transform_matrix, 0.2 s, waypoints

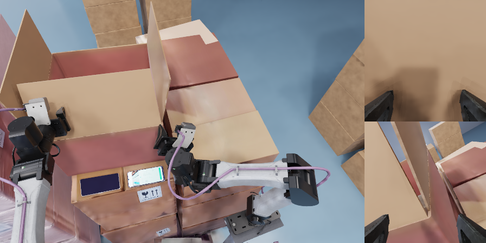R 304 -74 341, 99 -7 -8, -10 -88 -47, 65. L 451 277 403, 96 -13 -24, -13 -99 1, 63. Camera -132 30 1024, 54 -19 -82, -32 -95 0
right matrix: 0.037 -0.104 0.994 0.304 -0.473 -0.878 -0.075 -0.074 0.880 -0.467 -0.081 0.341; gripper: 0.065
left matrix: 0.240 -0.130 0.962 0.451 -0.021 -0.992 -0.128 0.277 0.971 0.011 -0.240 0.403; gripper: 0.063

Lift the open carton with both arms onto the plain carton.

left matrix: 0.246 -0.127 0.961 0.452 -0.023 -0.992 -0.125 0.276 0.969 0.009 -0.247 0.403
